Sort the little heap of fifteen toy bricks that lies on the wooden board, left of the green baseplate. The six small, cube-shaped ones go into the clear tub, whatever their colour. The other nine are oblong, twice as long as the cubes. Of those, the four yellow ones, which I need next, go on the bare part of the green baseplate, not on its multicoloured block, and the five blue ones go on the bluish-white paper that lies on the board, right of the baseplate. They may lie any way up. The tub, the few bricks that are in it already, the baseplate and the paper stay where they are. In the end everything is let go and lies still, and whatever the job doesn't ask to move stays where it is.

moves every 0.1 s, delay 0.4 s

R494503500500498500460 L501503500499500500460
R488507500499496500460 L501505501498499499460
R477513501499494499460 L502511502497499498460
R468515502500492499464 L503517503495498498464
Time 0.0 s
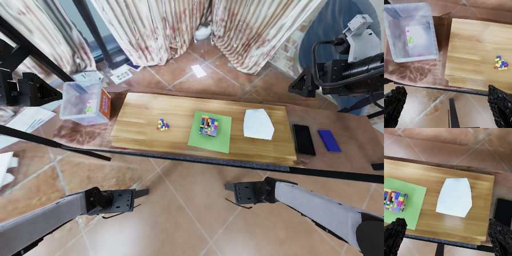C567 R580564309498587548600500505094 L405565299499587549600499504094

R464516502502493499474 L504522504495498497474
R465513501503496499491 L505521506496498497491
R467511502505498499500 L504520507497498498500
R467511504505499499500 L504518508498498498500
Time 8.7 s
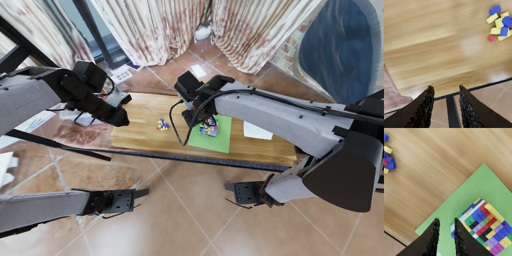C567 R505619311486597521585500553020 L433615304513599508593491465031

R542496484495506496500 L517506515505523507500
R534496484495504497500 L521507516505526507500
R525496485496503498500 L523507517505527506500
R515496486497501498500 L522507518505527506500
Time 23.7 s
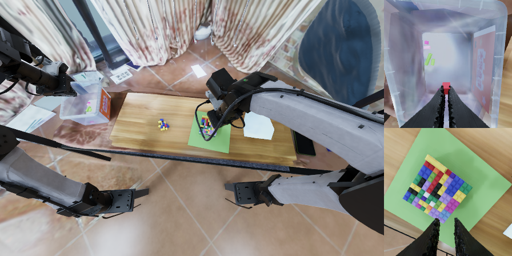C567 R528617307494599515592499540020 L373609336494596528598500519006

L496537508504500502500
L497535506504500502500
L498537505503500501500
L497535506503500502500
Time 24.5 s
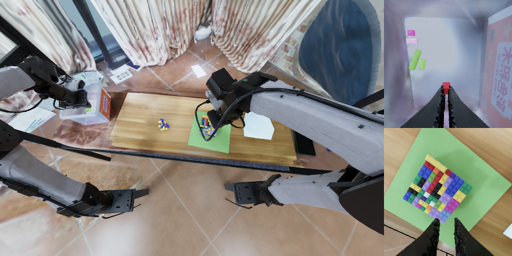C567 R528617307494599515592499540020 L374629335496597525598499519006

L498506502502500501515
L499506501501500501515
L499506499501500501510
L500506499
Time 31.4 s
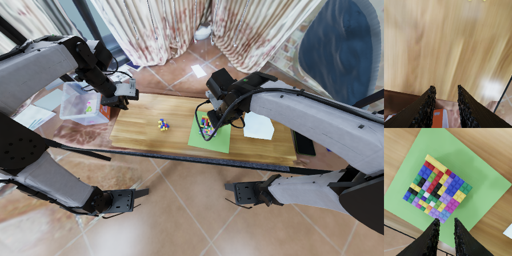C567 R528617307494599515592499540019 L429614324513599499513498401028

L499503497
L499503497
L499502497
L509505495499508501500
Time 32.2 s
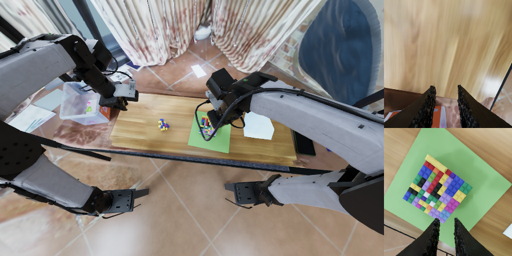C567 R528617307494599515592499540019 L430613322511599499511498401028

L526513492499526504500
L526515493499526504500
L526517493499526505500
L527519494500526505500
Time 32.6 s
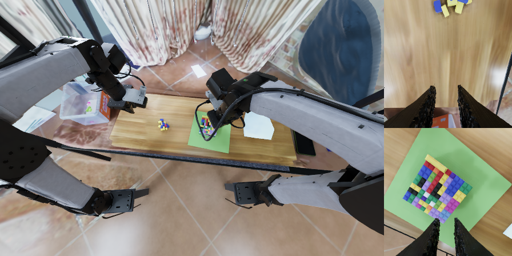C567 R528617307494599515592499540019 L438614320509600496492497400028

L527522495500526505500
L527525496500526505500
L527526499500526504500
L527529501500525504500
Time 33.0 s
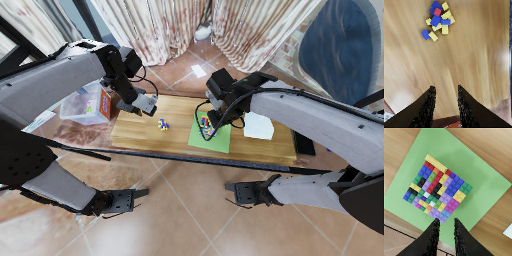C567 R528617307494599515592499540019 L449614316505600496462498408028

L525530501500523504500
L519527503501518504500
L515525504501511503500
L512524505500506502500
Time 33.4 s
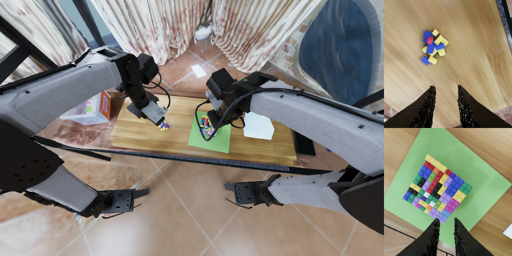C567 R528617307494599515592499540019 L458616312500600496438497421028

L511525504499503502500
L511525504
L509522504
L508522504
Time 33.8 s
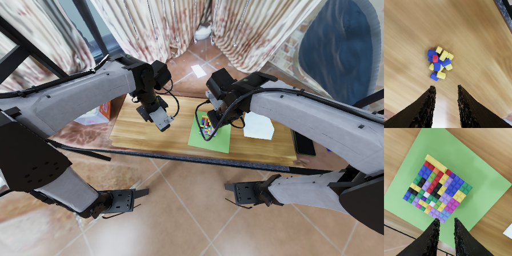C567 R528617307494599515592499540019 L465619311498600498425497433028

L508521504
L509522504
L509523503
L507522504499498502500
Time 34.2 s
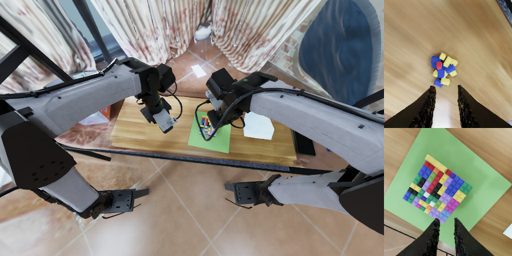C567 R528617307494599515592499540019 L467621311497600497424496435028

L504520504499497502500
L503519505499496502500
L502518505499496502500
L502518505499497502500
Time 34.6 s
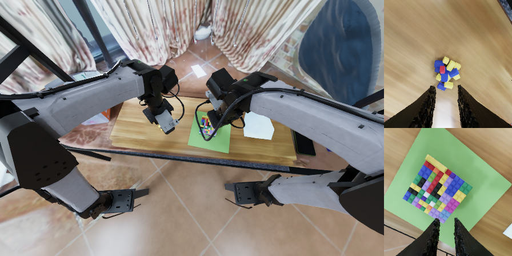C567 R528617307494599515592499540019 L469623310498600497422497437028

L502518505499497502500
L502518505499497502500
L502518505500497502500
L502518505499497502500
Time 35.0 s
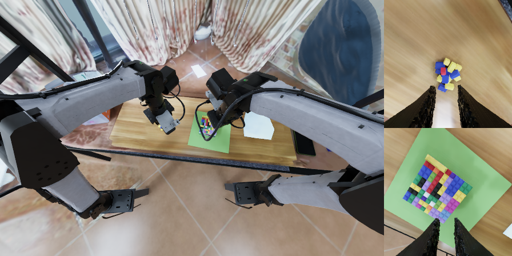C567 R528617307494599515592499540019 L470623310498600497423496437028

L502518505499497502500
L502518504499497502500
L502518504499497502500
L502518504499497502500
L502518504499497502500
L502518504499497502500
L502516503499498502500
L501510502
L501503501
hold
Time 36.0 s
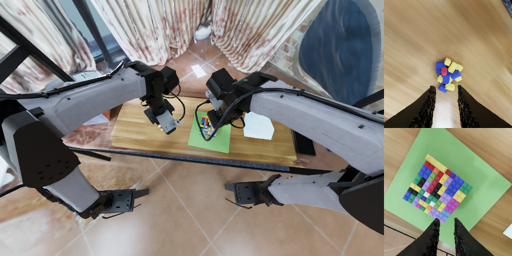C567 R528617307494599515592499540019 L470624311497600497423496436028

hold
hold
L500504500500499500495
L501508500500499500495
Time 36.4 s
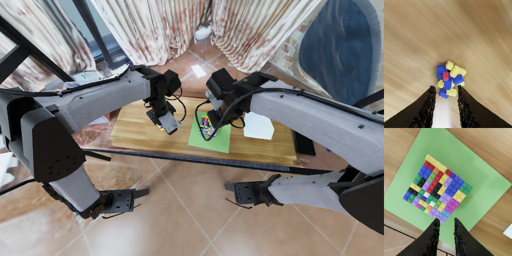C567 R528617307494599515592499540019 L470627311496600497424495435028

L501511500500499500495
L501512499
L501512500
L501510500
L501510501
L501510500500499500500
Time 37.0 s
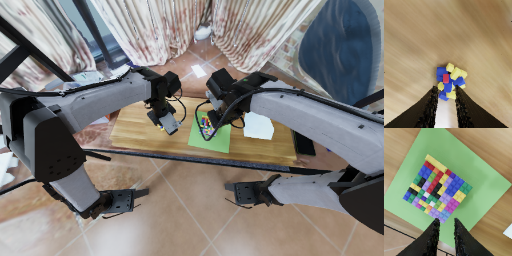C567 R528617307494599515592499540019 L470629311496600497425495435022

L501507500
L500505500
L500503500
L500502500
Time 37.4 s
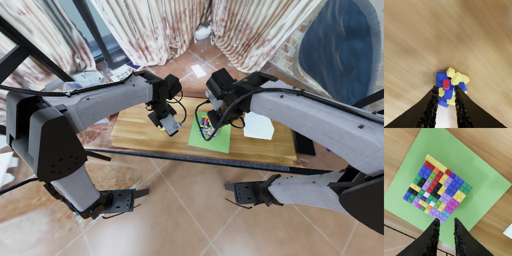C567 R528617307494599515592499540019 L471632311496600497425495434021

L499502499
L499502499
L499502499
hold
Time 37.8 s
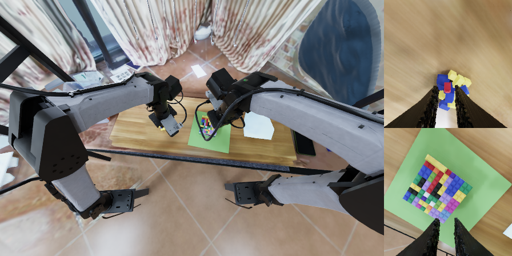C567 R528617307494599515592499540019 L471633311496600497425495434021

hold
L500504500
L500506500
L500508500
L500509500
L500506501
L500503501
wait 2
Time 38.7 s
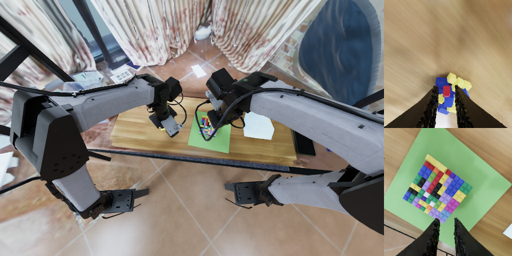C567 R528617307494599515592499540019 L471635311496600496425494434021

L500500500500500500495
L500500500500500500495
L500500500500500500495
L500500500500500500495
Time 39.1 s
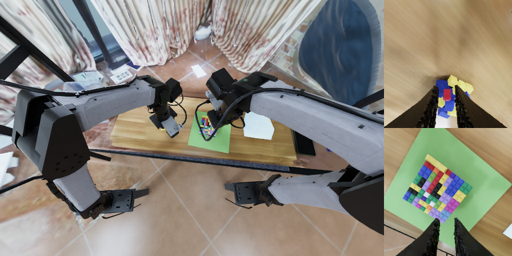C567 R528617307494599515592499540019 L471636311496600497425495434021

L500500500500500500495
L500500500500500500495
L500500500500500500495
hold
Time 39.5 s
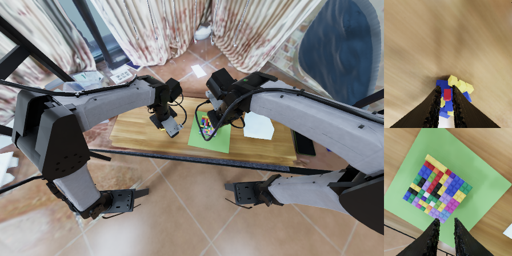C567 R528617307494599515592499540019 L471636311496600497425495434016

hold
hold
hold
hold
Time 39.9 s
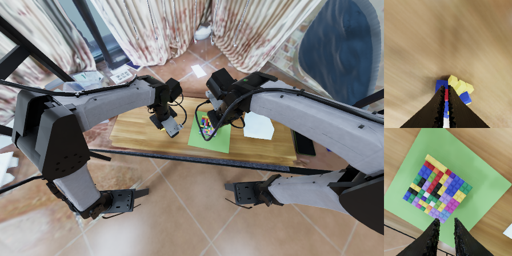C567 R528617307494599515592499540019 L471636311496600497425495434006

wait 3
L499496500
L499491500
L500480500
L500470500
L493458503500492499500
L485450504500484497500
L484458501500486497500
L473461503500482495500
L466464507501480493500
L472468506501483493500
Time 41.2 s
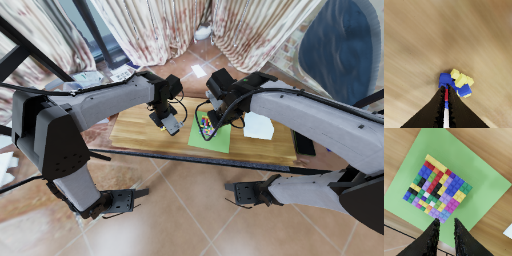C567 R528617307494599515592499540019 L471632312496600497427495432006

L469471505501482492495
L468474502500481491495
L476477499499484492495
L472474503501482491508
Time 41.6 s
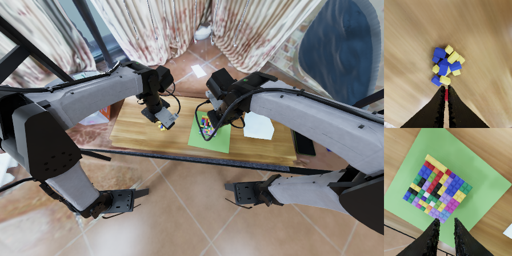C567 R528617307494599515592499540019 L463626316497600498440497420006

L470473505501481490500
L478475502501484491500
L473474504502482491500
L472473504502481490500
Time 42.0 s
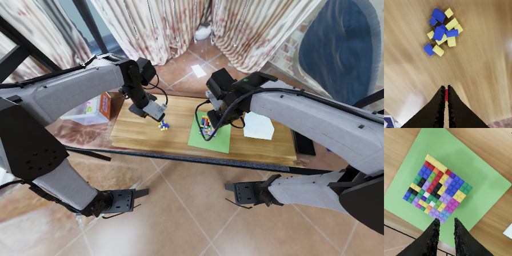C567 R528617307494599515592499540019 L453623319501600498455499411006

L479474502502485491500
L474472505503482490500
L472471507503481490500
L479471505503484491500
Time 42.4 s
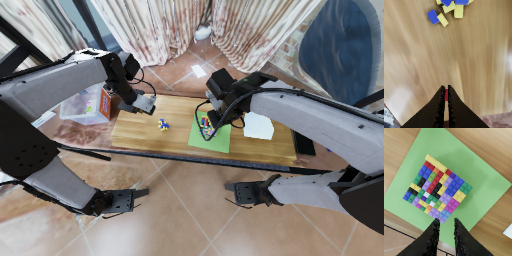C567 R528617307494599515592499540019 L443621322505600499472501404006

L475468508504482491500
L474467511505481490500
L480469509505484491500
L475470510505482491500
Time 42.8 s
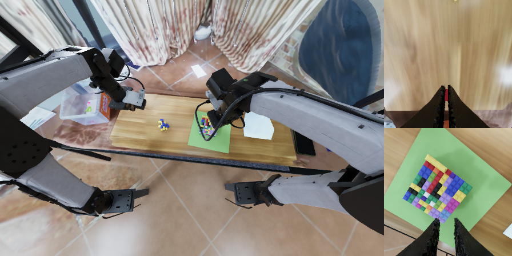C567 R528617307494599515592499540019 L433620324509600501490502401006

L473472510504481490500
L480474509504485491500
L475476511504482491500
L473481511502481490500
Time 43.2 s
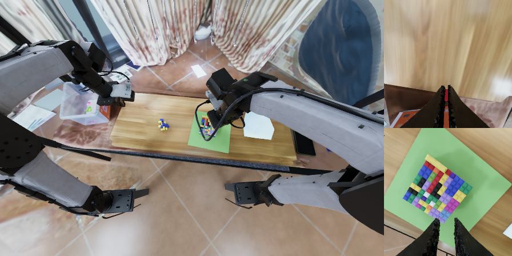C567 R528617307494599515592499540019 L424617327512599505506504400006

L480484509501485490500
L474487511501482490500
L472489510501481490500
L479488509501484491500
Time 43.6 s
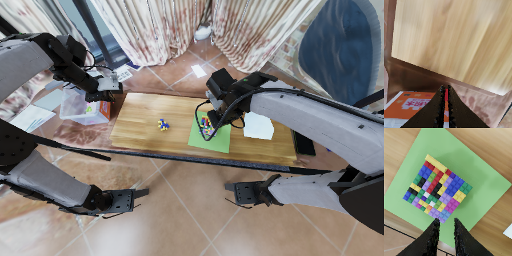C567 R528617307494599515592499540019 L414613331514598511523507403006

L475488511502482491500
L473488513502481490500
L479489511503484490500
L473490511503482490500
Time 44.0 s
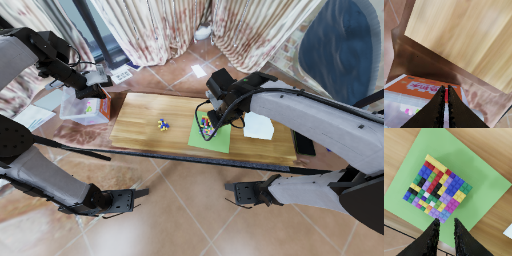C567 R528617307494599515592499540019 L403611334517597515543507410006

L471490512503480490500
L478488513503484491500
L476489513503482491500
L476489511503480490500
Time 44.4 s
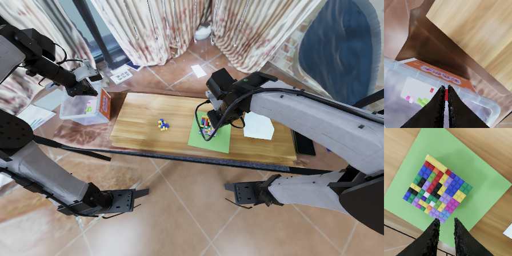C567 R528617307494599515592499540019 L394611338517597519557506418006

R491500500501501500495 L475489512503484491500
R482500501501502501495 L475490510503490492500
R468500502501503501495 L486491506502495493500
R457500504501504501495 L497491501502498494500
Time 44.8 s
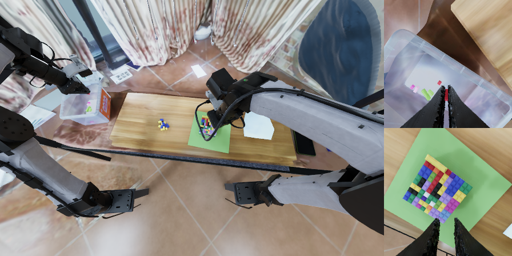C567 R528617307494599515592499540019 L384610341517596524572504431006

R463502505500505500495 L505491498501499494500
R465504504500506499495 L505490500502500495500
R464504505500507498495 L505490501503500495500
R458503505501507498495 L504489502503500495500
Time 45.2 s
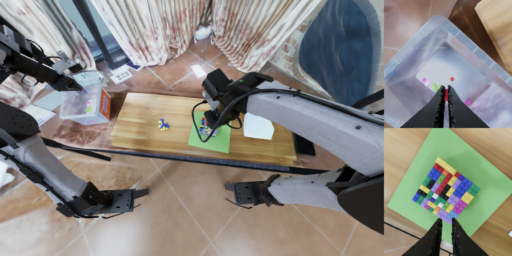C567 R523616306493599515591500540013 L375610345517595527580503440006

R471505503501505497500 L504489502503500495500
R474506502500506497500 L504489502503500496500
R472507503500507496500 L504490503503500496500
R462508506501507496500 L504491502503500496500
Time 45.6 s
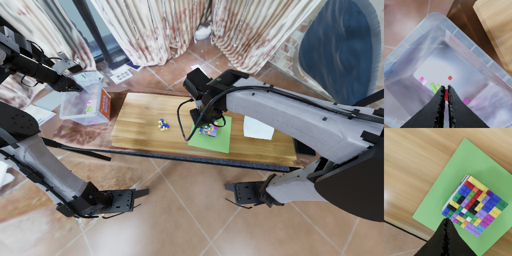C567 R509616308490598516592503539001 L375611344518595526580501440006

R472510502501505496500 L503491502503500496500
R474512500500505495500 L503491502503500496500
R473512502500506495500 L503491502503500496500
R463512505501506496500 L503491502503500496500
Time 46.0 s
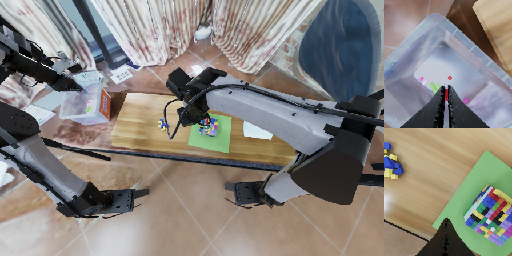C567 R498616308490598516593504536000 L375610344518595526580501440006

R474513501501505496500 L503491502503500496500
R475516498500505495500 L503491502503500496500
R474517500500505494500 L502494502502500497500
R464518504501506495500 L500497500
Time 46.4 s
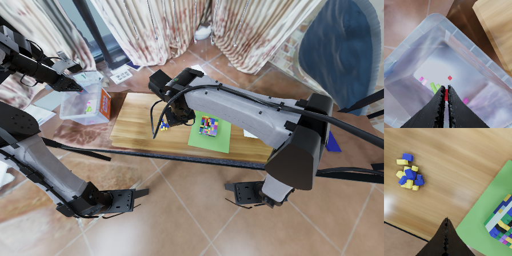C567 R486617309489598517594504534000 L376610344518595526580501440006

R476518501501505494500
R482521498500505494500
R486520499500505493500 L498501499
R482519502501505494500 L498501500
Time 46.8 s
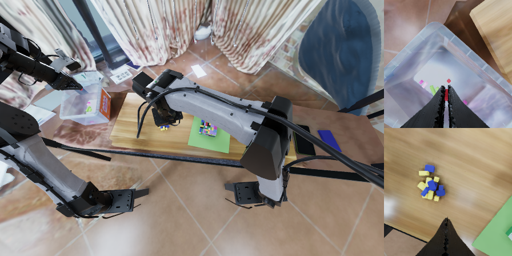C567 R475619310489598517595505532000 L377608345521594528580501440006

R484521500501504494500
R494521496500503493500
R498520497500503493500
R498518499500503493500
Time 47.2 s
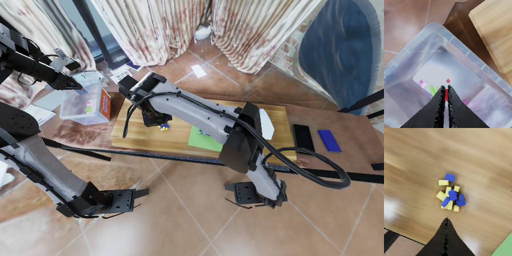C567 R465621310489598518595506530000 L377608344521594528580500440006

R496518501501503494500
R498520499501502494500
R500521496500502493500
R498520497500502493500
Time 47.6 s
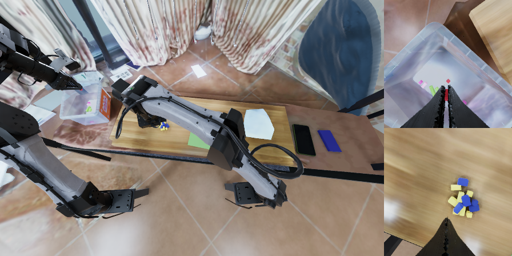C567 R461624310489598518596505529000 L377608345521594528580500440006

R497520499501502494500
R503521497500502493500
R509520495499502491500
R507516497500502493500
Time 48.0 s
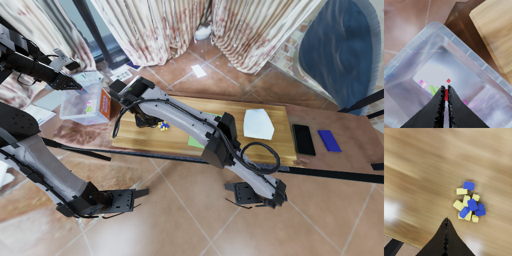C567 R457625311489598518596506528000 L376608345521594528580500440006

R505515498501502494500
R505516498501501494500
R505517498501501493500
R504517498501501494500
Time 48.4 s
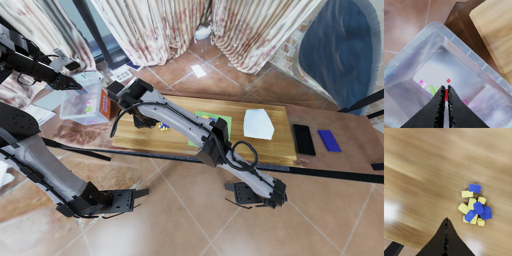C567 R456626310489598518596505528000 L376608345521594528580500440006

R504516498501501494500
R504516499501501494500
R504516499501501494500
R504516499501501494500
